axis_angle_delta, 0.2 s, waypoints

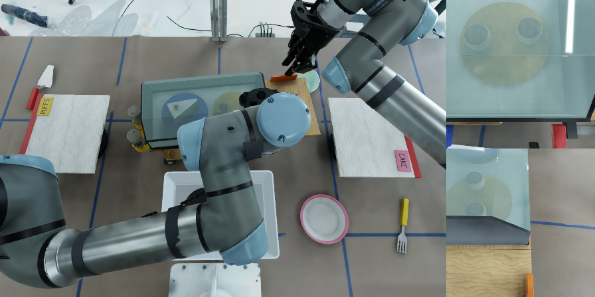R 643 -227 231, -3 33 -94, 100 9 0, 34. L 408 -114 201, 23 2 -97, 9 -100 0, 0. Camera 177 -26 811, 35 -1 -94, -2 -100 0

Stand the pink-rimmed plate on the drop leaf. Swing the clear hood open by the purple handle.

right position: 0.1 -0.2 0.2; rotation: 0.33 -0.63 -0.70 0.1; gripper: 3.5
left position: 0.2 0.1 1.1; gripper: 0.0
